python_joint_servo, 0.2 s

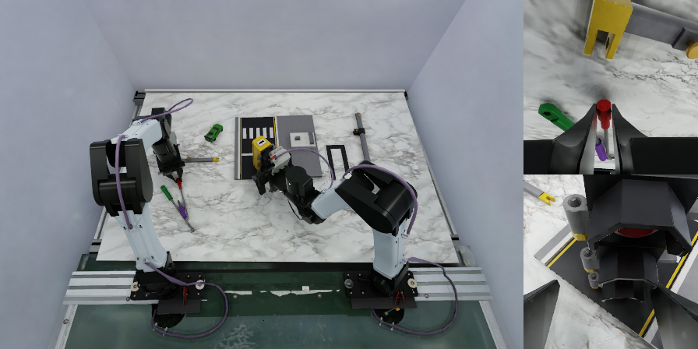R joints 45 115 40 62 8 1, 358 23 44, 78 58 -23, 60 -80 2, 85. L joints 4 116 81 -54 1 -14, 342 322 20, 2 0 -100, 34 -94 0, 12. Camera -108 40 840, 49 -1 -87, -1 -100 0
right.servo_j([0.788, 2.016, 0.705, 1.084, 0.142, 0.011])
right.gripper.move(0.085)
left.servo_j([0.070, 2.019, 1.418, -0.943, 0.017, -0.252])
left.gripper.move(0.012)

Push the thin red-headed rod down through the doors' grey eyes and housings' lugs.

right.servo_j([0.788, 2.016, 0.705, 1.085, 0.142, 0.011])
right.gripper.move(0.086)
left.servo_j([0.092, 2.113, 1.589, -1.051, 0.019, -0.229])
left.gripper.move(0.000)
